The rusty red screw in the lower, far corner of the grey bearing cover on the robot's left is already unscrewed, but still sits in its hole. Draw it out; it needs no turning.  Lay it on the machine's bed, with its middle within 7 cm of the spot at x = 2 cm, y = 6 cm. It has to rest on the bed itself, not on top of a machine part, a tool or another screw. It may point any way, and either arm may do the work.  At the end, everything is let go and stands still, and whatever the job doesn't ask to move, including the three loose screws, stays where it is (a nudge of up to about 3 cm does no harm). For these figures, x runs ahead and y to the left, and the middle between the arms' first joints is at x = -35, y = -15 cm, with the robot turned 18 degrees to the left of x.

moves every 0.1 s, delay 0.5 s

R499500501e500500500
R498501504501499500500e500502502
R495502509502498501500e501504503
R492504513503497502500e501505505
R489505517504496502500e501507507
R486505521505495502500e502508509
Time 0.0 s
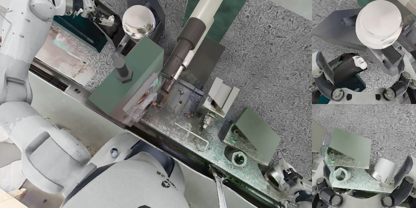C579 R625680233534560573590503456126e577668118 L457671377576559527534499406126e387644286

R483505525505494502500e503509512
R479505529506493503500e504510514
R474504533507492503500e504510516
R469503536507491503500e505510518
R465501539507490503500e506510521
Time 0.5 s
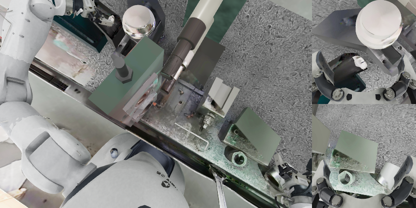C579 R621682241528556578592507462126e577670121 L457671377576559527534499406126e387644286

R460499540508489502500e507509523
R455498541509487502500e507508524
R450497540508486502500e508507526
R447495539507486502500e509505528
R442493537508485501500e510502530
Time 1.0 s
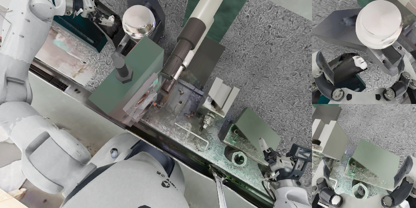C579 R607683258513546588596516477126e580675129 L457671377576559527534499406126e387644286

R438494534508484500500e510500530
R435496530507484500500e511497531
R434496525506484499500e511495532
R434498520505483498500e511492532
R435500515504483498500e511490531
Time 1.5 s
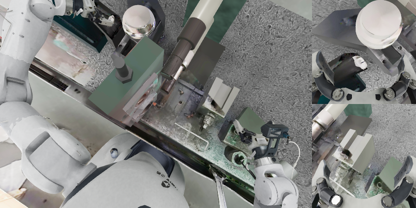C579 R581680279490532594598520504126e584678142 L457671377576559527534499406126e387644286

R439504509504484497500e510487530
R442507504503484496500e510485528
R446512499502484495500e509483527
R451514496502485495500e508482526
R458518493500487494500e507481524
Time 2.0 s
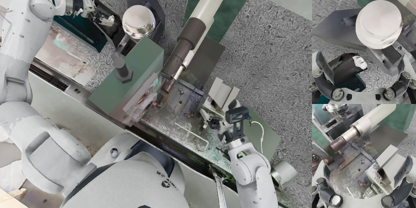C579 R547678291463522590593517534126e589675158 L457671377576559527534499406126e387644286

R465520490499488494500e507480522
R471521489500488494500e506480519
R477523488499490494500e505480517
R483522488498491494500e504481515
R488521488499492494500e503482513
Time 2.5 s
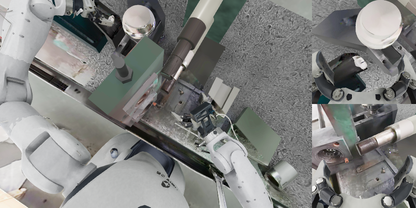C579 R520684291442522578581509558126e594667171 L457671377576559527534499406126e387644286

R493519490499494495500e503484511
R495517490498495495500e502486509
R497513493499496496500e501489507
R498509495499497498500e501492505
R500506497e500495503
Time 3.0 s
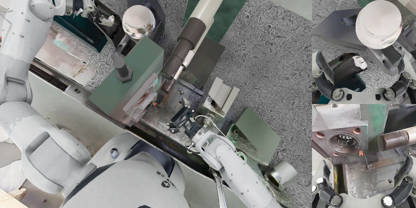C579 R509694285431529567570502572126e596658179 L457671377576559527534499406126e387644286

R501502499e500497501
hold
hold
hold
hold
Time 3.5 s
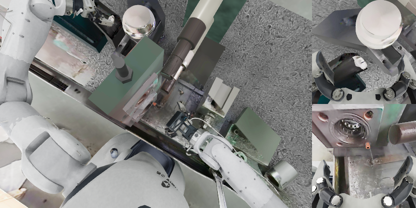C579 R507700282429534561565500576126e597653182 L457671377576559527534499406126e387644286

R496513507500500499460
R493525513500500499460
R495519508500500500460
R494516509500500500460
R491516512500500500460
R491514510499500500462
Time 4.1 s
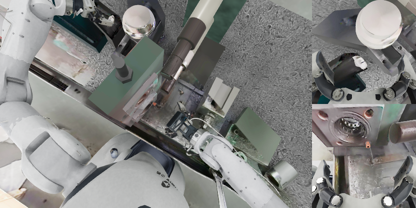C579 R507701283429534562565499576113e596654184 L457671377576559527534499406126e387644286

R492510509499500500477
R492508509500500500490
R492506507
R496504504
R497502504
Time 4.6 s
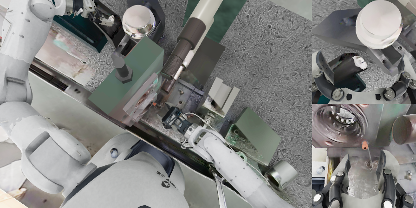C579 R503710288429534561565500576038e592658190 L457671377576559527534499406126e387644286

R496502505
R495502505
R496501504
R496501504
R495501505
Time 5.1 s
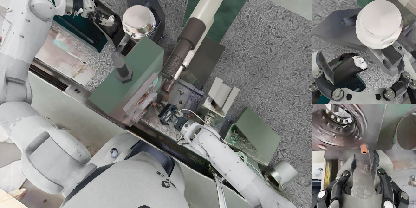C579 R500713291428534561565500576028e589660194 L457671377576559527534499406126e387644286

R497501503
hold
hold
hold
hold
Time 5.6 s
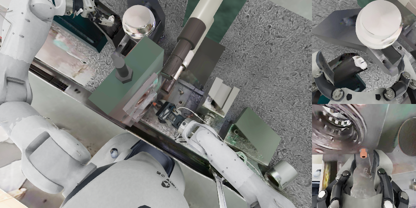C579 R497713293428534561565500576028e588661196 L457671377576559527534499406126e387644286

R500500501500501500472
R500500501500500500472
R499500499500500500485
R500500500500500500489
R500500500500500500489
R500500500500500500489
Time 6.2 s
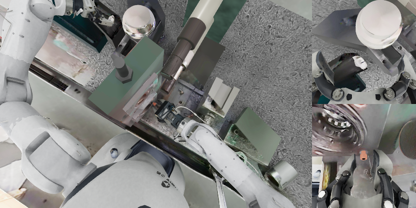C579 R497713294429534562565500576015e588661197 L457671377576559527534499406126e387644286

R502500498
R504500497
R508500494
R509500493
R507500494
R506500495
R506500495
R506500495
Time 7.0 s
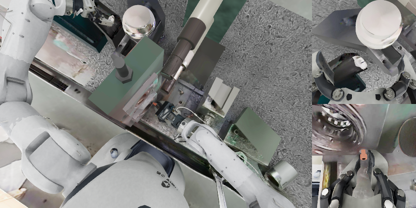C579 R498713293429534561565500576012e588661196 L457671377576559527534499406126e387644286

R505500495
R505500494
R504500496
R501499497
R499498498
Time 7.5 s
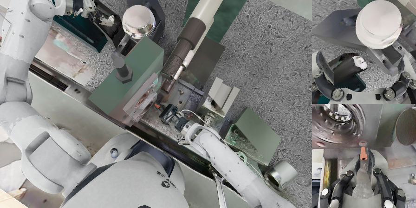C579 R502713290429534561565500576012e590660193 L457671377576559527534499406126e387644286

hold
hold
hold
R509502497497506499490
R518505494494513497490
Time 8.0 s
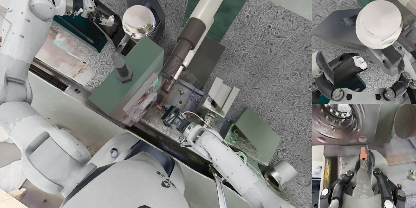C579 R503713289429534561565500576012e591660191 L457671377576559527534499406126e387644286

R520507495492515496490
R517507497492515496490
R518508500493515496490
R517509500493515497490
R516512501492515497490
R514513502492515497490
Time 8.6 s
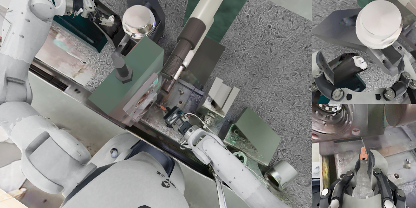C579 R510716288441542569577503564012e593659188 L457671377576559527534499406126e387644286

R512514503493514497490
R511515503493514497490
R510518504492515497490
R508517504493514497490
R504511503495508498490
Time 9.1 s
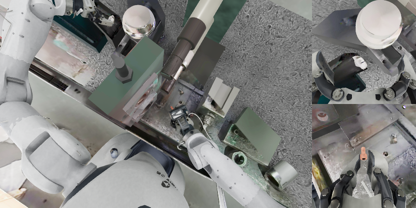C579 R521722289467556576592504538012e593660187 L457671377576559527534499406126e387644286

R502509503496506499490
R505509504497508498490
R502510502497507498490
R501509501497505499490
R501506501498503500490
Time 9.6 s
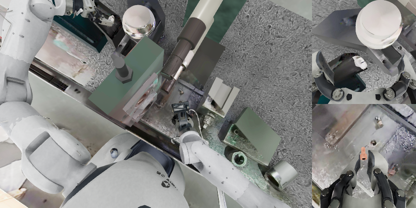C579 R526730290487567574599502516012e589664192 L457671377576559527534499406126e387644286

R501505502
R501506502
R500507502
R500506502
R499503501e497507498
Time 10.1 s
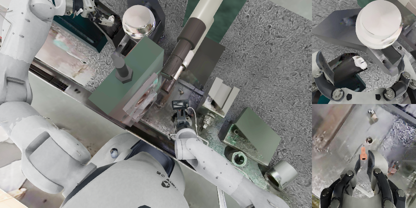C579 R528734291497570571600500505012e586666195 L457671377576559527534499406126e387644286

Re498506498
hold
hold
hold
R500501500500500500517
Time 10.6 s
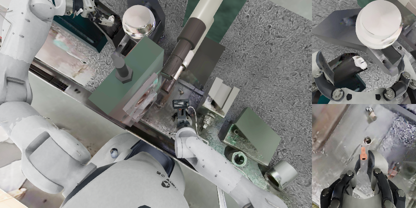C579 R529736292497570571600499505012e585667195 L457671377576559527534499406126e387644286

R501501500500500500517
R501500500500500500513
hold
hold
hold
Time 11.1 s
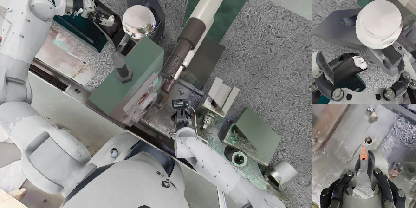C579 R528737292497570571600500504014e585668194 L457671377576559527534499406126e387644286

hold
R500494499
R500488496
R500475491
R500466486
R500457481
R500454476
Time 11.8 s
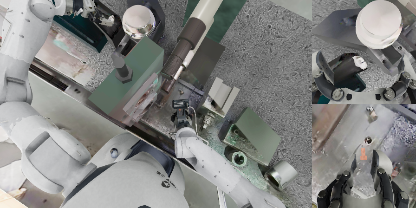C579 R529736291497571571600500504027e586667194 L457671377576559527534499406126e387644286

R499471486
R498490496
hold
hold
hold
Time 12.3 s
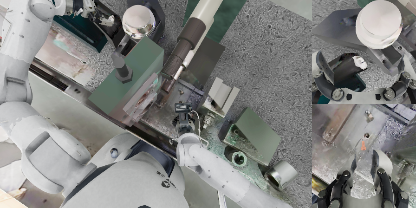C579 R529720283497571570600500504027e591661191 L457671377576559527534499406126e387644286

hold
hold
hold
hold
hold
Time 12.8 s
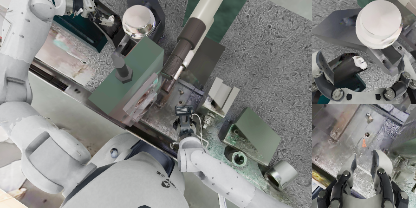C579 R529717282497570571600500504027e593658189 L457671377576559527534499406126e387644286

hold
hold
hold
hold
hold
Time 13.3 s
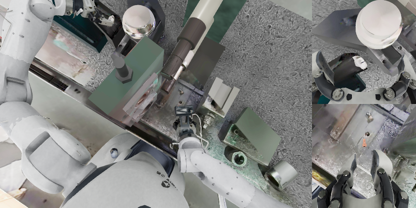C579 R529717282497570571600500504027e593658189 L457671377576559527534499406126e387644286

done
